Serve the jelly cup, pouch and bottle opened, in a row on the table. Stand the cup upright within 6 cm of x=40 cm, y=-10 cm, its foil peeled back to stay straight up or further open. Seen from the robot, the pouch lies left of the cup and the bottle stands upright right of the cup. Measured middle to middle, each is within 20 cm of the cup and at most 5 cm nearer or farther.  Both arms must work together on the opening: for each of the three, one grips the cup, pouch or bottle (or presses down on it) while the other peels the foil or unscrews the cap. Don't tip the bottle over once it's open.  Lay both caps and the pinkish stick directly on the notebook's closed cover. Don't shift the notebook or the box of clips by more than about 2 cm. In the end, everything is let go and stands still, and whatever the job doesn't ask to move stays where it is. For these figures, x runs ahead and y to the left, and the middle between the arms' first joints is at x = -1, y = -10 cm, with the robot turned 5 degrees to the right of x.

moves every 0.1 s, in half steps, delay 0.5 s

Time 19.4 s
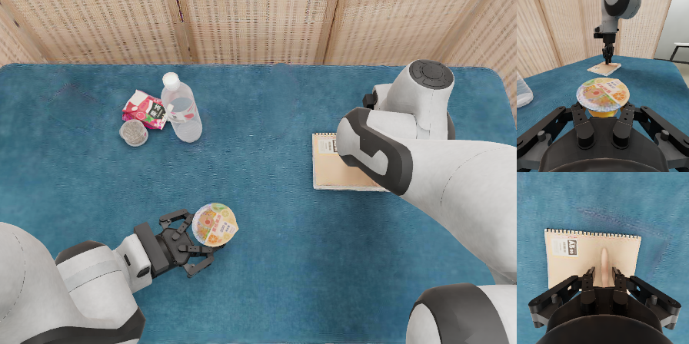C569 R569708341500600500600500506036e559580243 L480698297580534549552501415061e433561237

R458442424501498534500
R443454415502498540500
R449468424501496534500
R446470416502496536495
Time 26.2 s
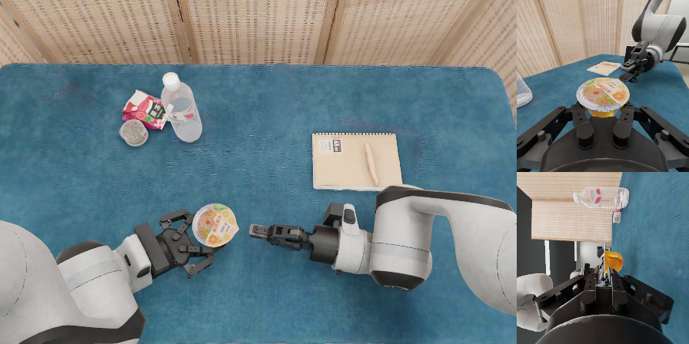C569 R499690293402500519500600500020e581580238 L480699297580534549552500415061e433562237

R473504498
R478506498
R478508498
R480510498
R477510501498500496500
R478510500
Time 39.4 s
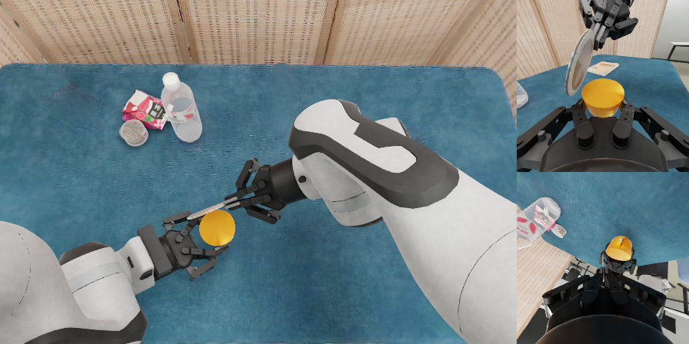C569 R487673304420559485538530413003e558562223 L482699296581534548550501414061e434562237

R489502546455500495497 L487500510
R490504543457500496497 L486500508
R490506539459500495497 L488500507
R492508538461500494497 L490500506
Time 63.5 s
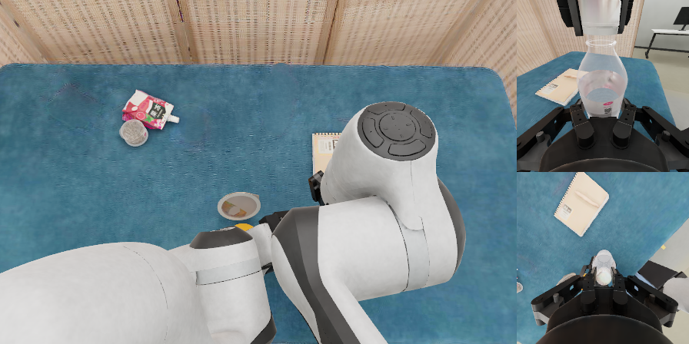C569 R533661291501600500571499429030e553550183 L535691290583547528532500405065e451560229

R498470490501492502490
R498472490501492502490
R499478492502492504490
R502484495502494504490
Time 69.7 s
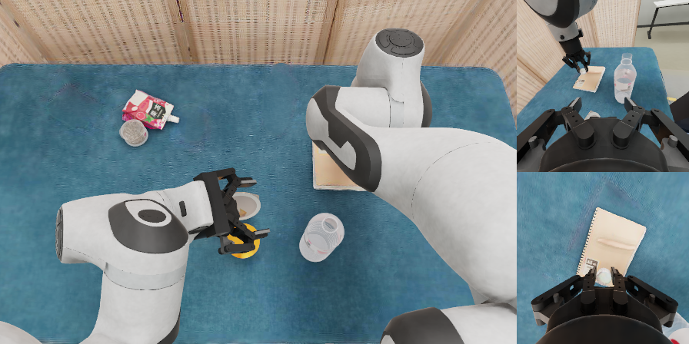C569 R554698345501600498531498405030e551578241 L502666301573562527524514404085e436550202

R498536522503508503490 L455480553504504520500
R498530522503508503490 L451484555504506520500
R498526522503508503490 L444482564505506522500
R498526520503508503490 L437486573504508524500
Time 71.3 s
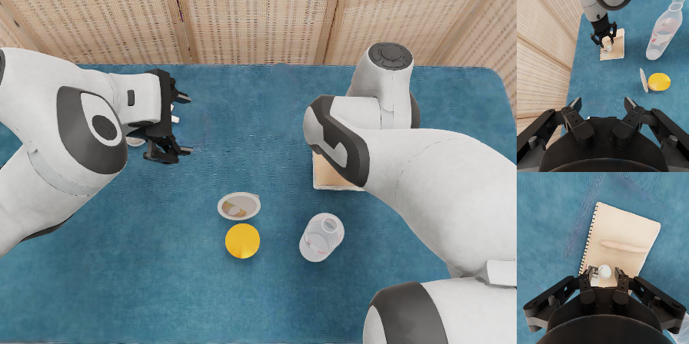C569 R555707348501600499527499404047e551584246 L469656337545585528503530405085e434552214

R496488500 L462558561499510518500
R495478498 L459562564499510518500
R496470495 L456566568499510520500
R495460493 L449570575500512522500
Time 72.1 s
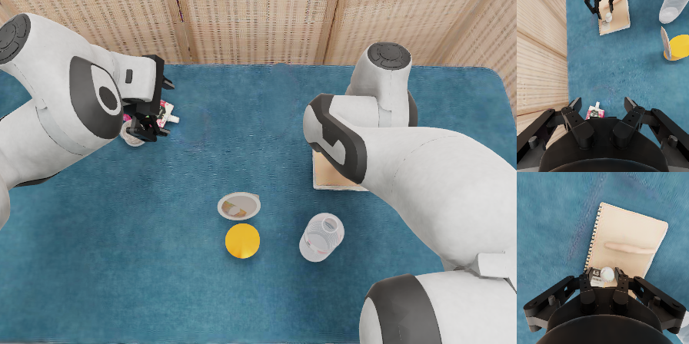C569 R555708351501600501526500403047e551586247 L456668351532591524490529405085e434559232

R498422479 L454592573501512523500
R499424477 L457602570499512524500
R499430477 L465602562501512523500
R501448476494500500500 L479582550501510517500
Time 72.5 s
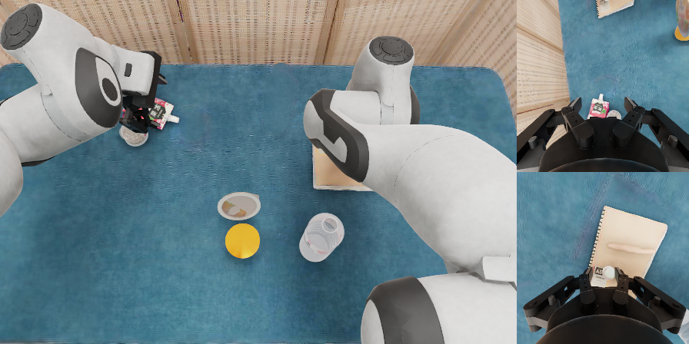C569 R555704352501600502526502403047e551584246 L450674358526594523484528405085e434563240

R501460476494500500500 L487574542500510515500
R501468476494500500500 L490566534500510515500
R501472476493500499500 L489562531502508514500
R501472476493500499500 L490558528501508513500
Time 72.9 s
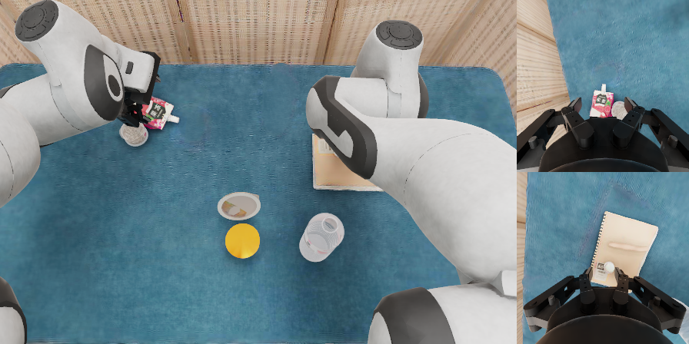C569 R554694352500600502526502403047e551581243 L442685366517596522477525406085e434570248

R501472476493500499500 L490554523500506511500
R501476476493500499500 L493550520500506511500
R502478478493500499500 L494546518501506508500
R502482478493500499500 L497546514501504508500
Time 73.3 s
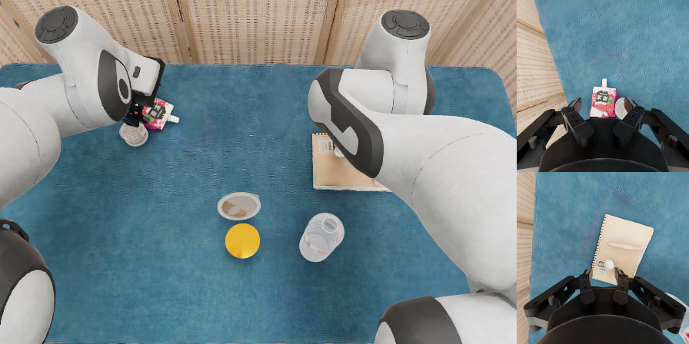C569 R554691352500600503525503403047e551579242 L440691369513597521473524407085e435575253

R502484478493500499500 L499546513501504508500
R502484478493500499500 L498546512501506508500
R502484478 L498540512501504508500
R501484482 L498534512500504506500
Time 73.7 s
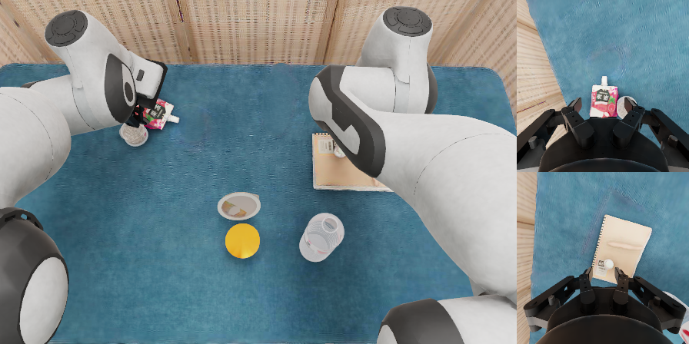C569 R554690352500600502525502403047e551578242 L439695371511597521471523407085e435577256

R502488488 L498530512500504506500
R503494492 L498526512500504506500
R502500495 L497526510500504506500
R502504495 L497526510500504506500
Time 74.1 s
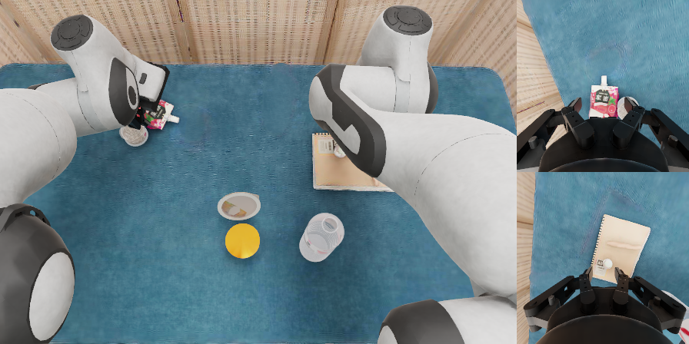C569 R554689351499600501525501403047e551578241 L439698371510597521470523407085e436579257

R502506495 L499528509500504506500
R500506496 L499528509500502506500
R500506496 L499528509500502506500
R500506496 L499528509
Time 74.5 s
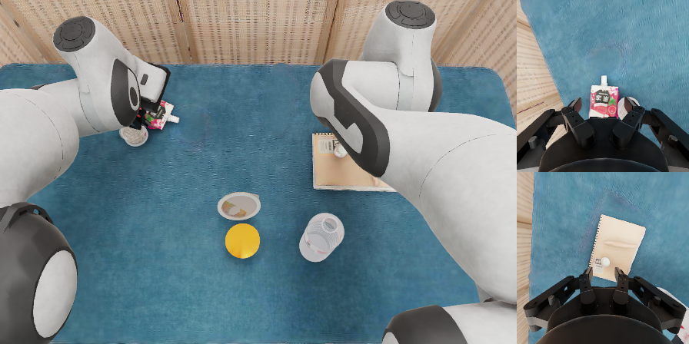C569 R554687350499600499525500403047e551577240 L439698371509597521470523407085e436579257

R501504497 L497526510
L497526510
L499524509
L499520507
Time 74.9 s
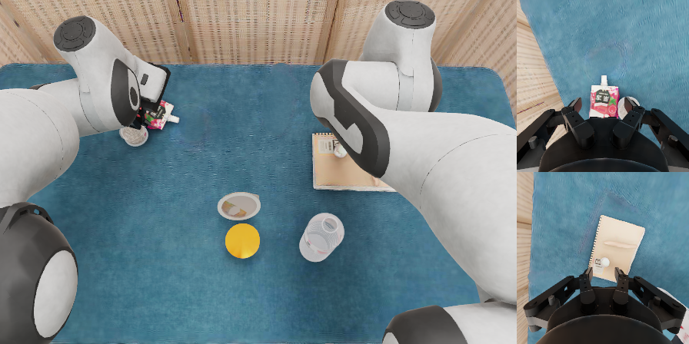C569 R554687350500600499525499403047e551577240 L439698371509597521470522407085e436579257

L499518507
L500514504
L500512504
L500510504
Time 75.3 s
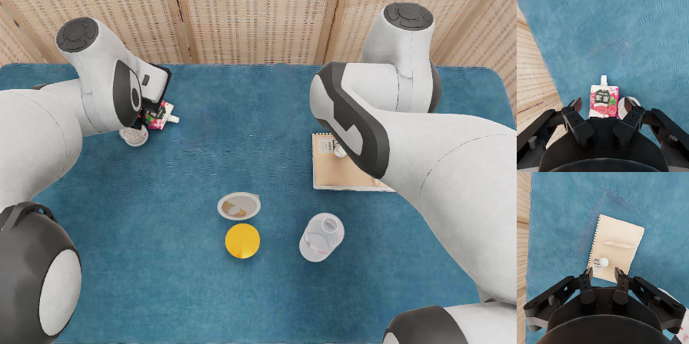C569 R554688349500600499525499403047e551577240 L439699372508598521469522407085e437580258

L499508503
L499508503
L499508503
L499508503
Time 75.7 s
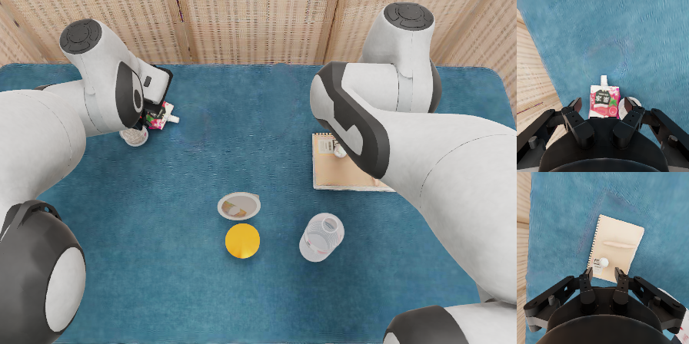C569 R554688349500600499525499403047e552577240 L439700372508598521469522408085e437581259

L499508503
L499508503
L499508503
L499506503
L500502500
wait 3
L504518498499498498500
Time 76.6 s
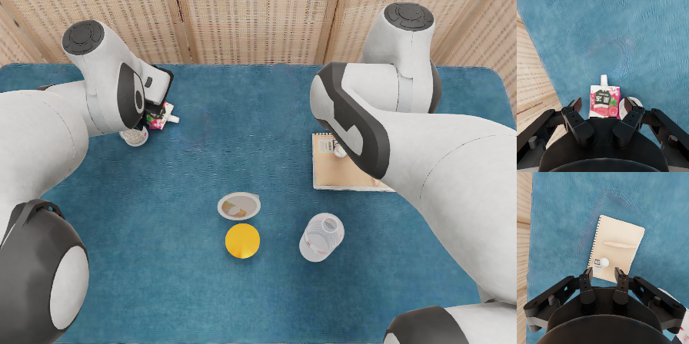C569 R554688349500600499525499403047e552577240 L439702373507598521468522408085e437582259

L510538498499496498500
L510540498
L511548500
L509546501
L506534504
L508526508
L509518511
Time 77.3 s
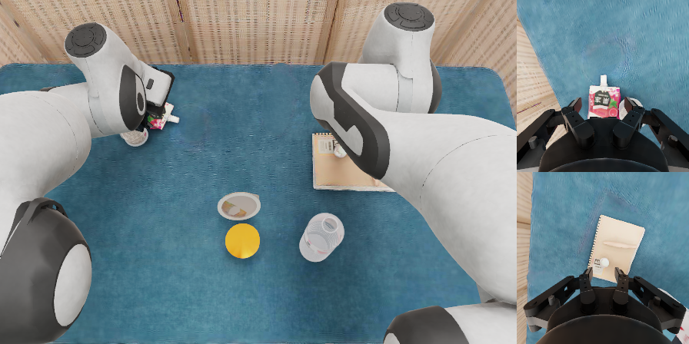C569 R554688349500600499525499403047e552577240 L439705372506598521469521407085e438583260

L510510513
L507508512498498496500
L506506510491498499500
L503508507483498501500
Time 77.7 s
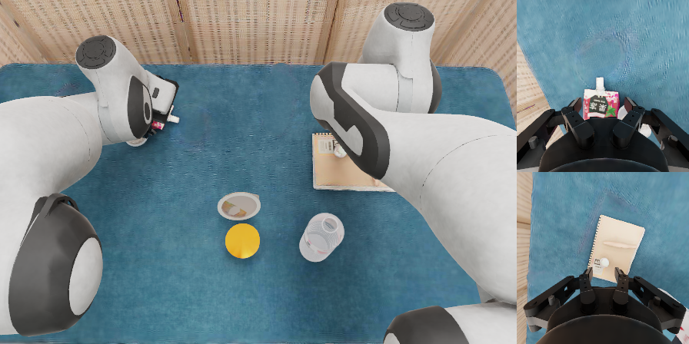C569 R554688349500600499525499403047e552577240 L439711372505598520469521407085e438586262

L502508504477500503500
L498508505476500505500
L497508508476500505500
L497510508476500505500
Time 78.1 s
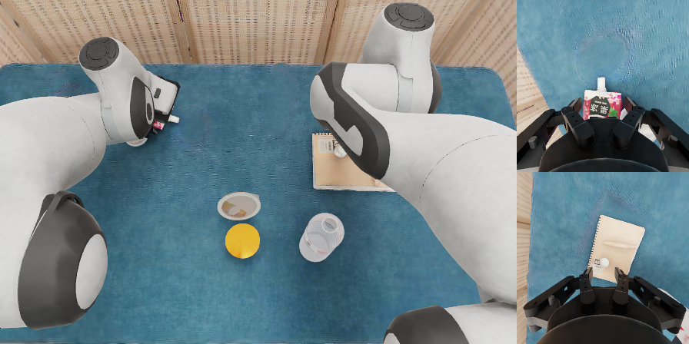C569 R554688349500600499525499403047e552577240 L440712374505598520470521407085e439588264

L497512508476500505500
L497512508478500505500
L497510508484500504500
L497506510492500501500
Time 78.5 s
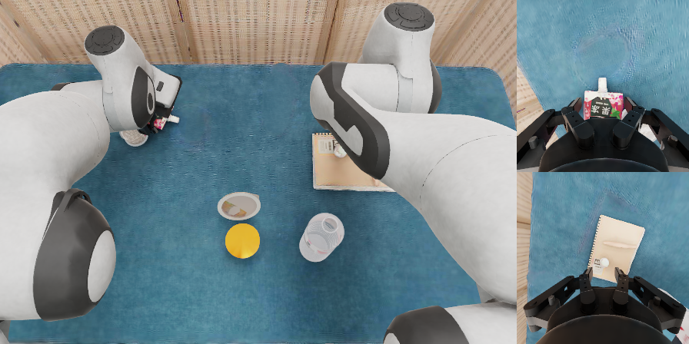C569 R554688349500600499525499403047e552577240 L440713374503599511470511405085e440592266

L498504505496500500460
L499500503495500498460
L499500498495500498460
L498502496495500498460
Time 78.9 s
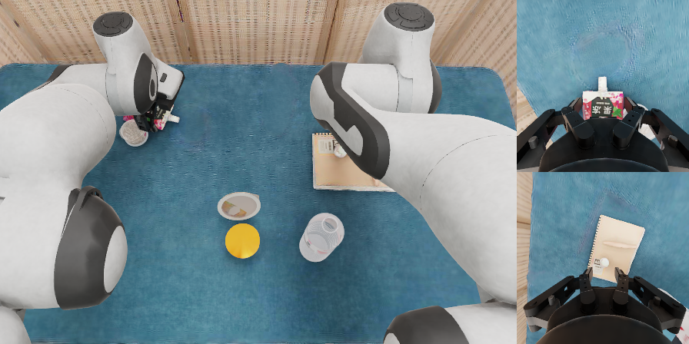C569 R554688349500600499525499403047e552577240 L439714375500600502469502405085e440596268

L498504494495500498460
L498506496497500497460
L498506496497500497460
L498506496497500497460
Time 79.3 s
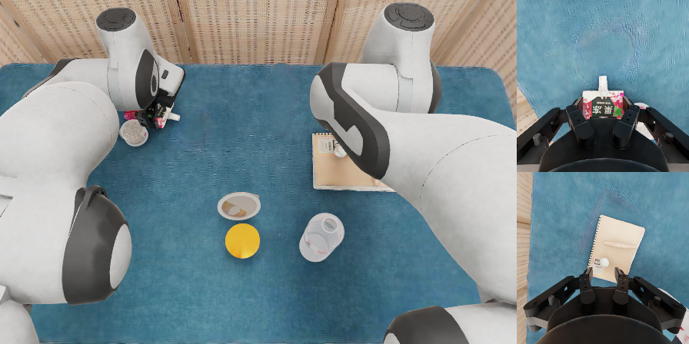C569 R554688349500600499525499403047e552577240 L439714376499600502469501405073e440598269

L498506496
L498506496
L498506496
L498506496
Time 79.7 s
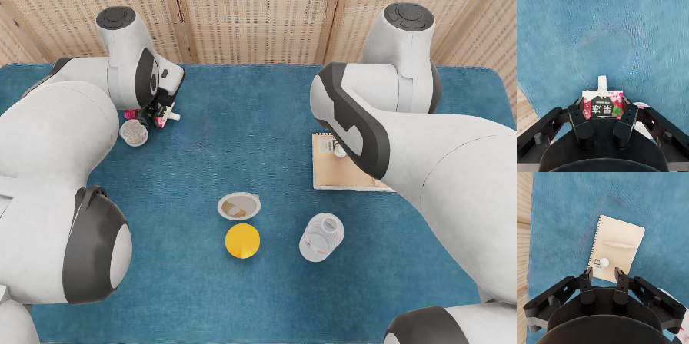C569 R554688349500600499525499403047e552577240 L439714376499600501469501405070e440598269

L498506496
L498506496
L498506496
L498506496
L500506496
L500506496
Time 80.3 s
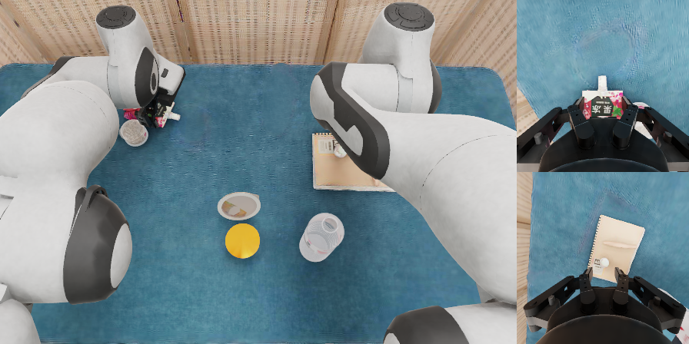C569 R554688349500600499525499403047e552577240 L439714376499600500469500405070e440598269

L500506496
L500506496
R488494492502502504500 L500492496
R475486487501504508500 L500480496
R452474472502506514500 L500454496
R435462462502508521500 L500428496499498498490
R443466467503508518500 L502426495
R439462462504510520500 L506408489500498496490
R436462459502512521500 L508396482
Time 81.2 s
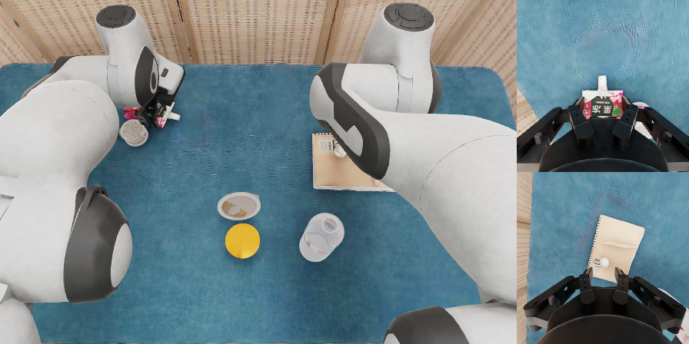C569 R554687349500600499525499403047e552576239 L439714376499600500469500405070e440598269

R426460452502512525500 L508388473498496496490
R442468463502510521500 L508406471
R441466462502510521500 L510410455498494494490
R436462461501512523500 L511414442499494492490
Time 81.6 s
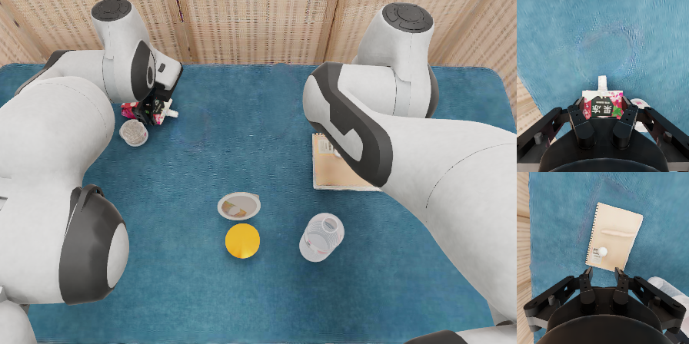C569 R546682345493600500523502403047e551572235 L438709377500600500470500405070e440596268

R428458456502514525500 L512412430498492490490
R442466465502512521500 L515426436498494490490
R440464464502510521500 L519428421497492488490
R436462461501512523500 L524434406498492484490
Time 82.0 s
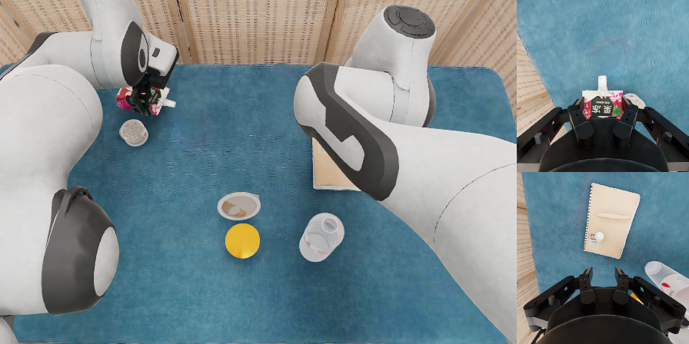C569 R536677339485599501519504402047e551567229 L439698377502600500471500404070e439591265

R426458457500512526500 L529434391496492480490
R443466467500510522500 L526444405498494484490
R442464465500510522500 L526448401499496481490
R438460465500512522500 L528452393500496478490
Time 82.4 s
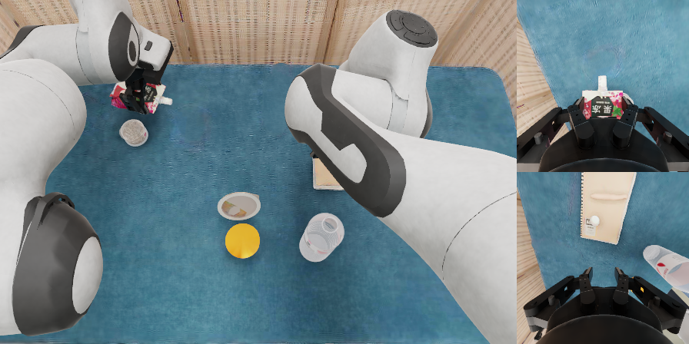C569 R527672334476597502514506401047e551563223 L439690372504600499473500404070e438583260

R428456462499514524500 L531456381500496474490
R442462470500510522500 L525460397502498478490
R439460467500510522500 L524460395503496475490
R434458465501512523500 L526460394504496472490
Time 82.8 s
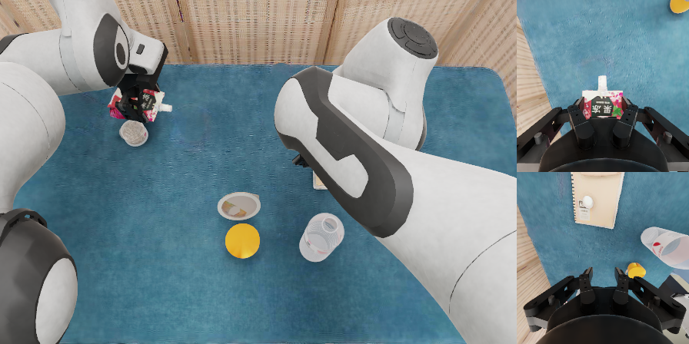C569 R518667328467594502510506401047e550559218 L442684362511599496478499403070e437575253

R426454461500512526500 L527460387503496471490
R440462471499510520500 L521464405503498477490
R438462469499510520495 L521464403503498477490
R431460468498510522495 L524462401504496472490
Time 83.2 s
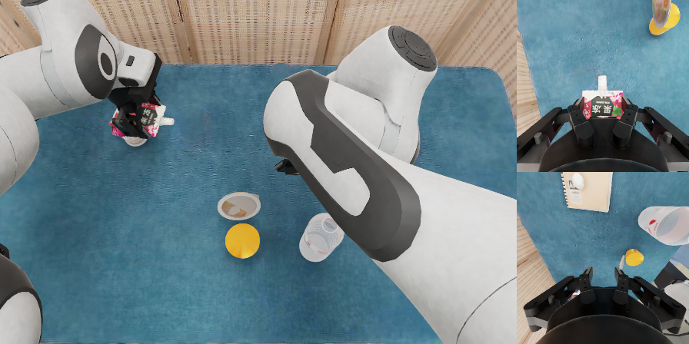C569 R509662323459591503505506400047e550557212 L445681350522597494481498402070e434568246

R418456464498512527500 L527462392502496467490
R435464473500510522500 L522466407503498475490
R428470473500510522500 L521464403499498472490
R425474475498510522500 L524462401500498470490
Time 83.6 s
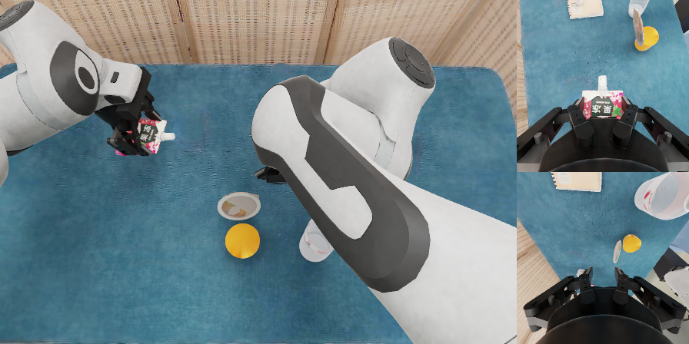C569 R500656317450587504500505400043e549555206 L447679338536593493484499401070e432562238

R418478475499510524500 L528462400499498466490
R437482483499508520500 L520468416501500476490
R443488489501508517500 L518470423502500478490
R449490493501506517500 L518472432501500480490
